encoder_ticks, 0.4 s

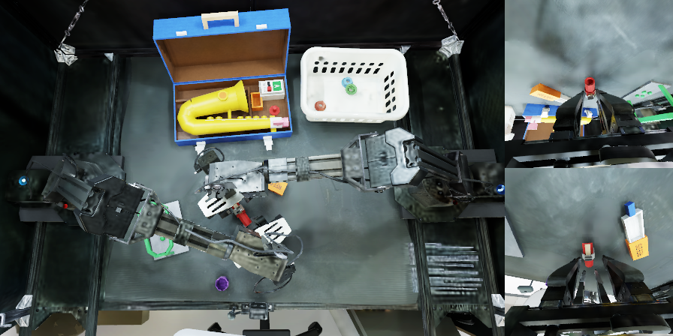R joints 1 43 -32 9 83 57, -54 49 49, -14 -11 -98, 56 -83 1, 43. L joints -20 45 -29 14 96 34, -102 22 47, 37 27 -89, -56 83 2, 21. Camera -136 -5 860, 22 2 -98, -1 -100 -2
2057,2542,1687,2152,2995,2696,43,1818,2561,1719,2208,3146,2430,21

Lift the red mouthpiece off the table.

2063,2539,1685,2153,2990,2698,42,1818,2561,1718,2208,3146,2430,21
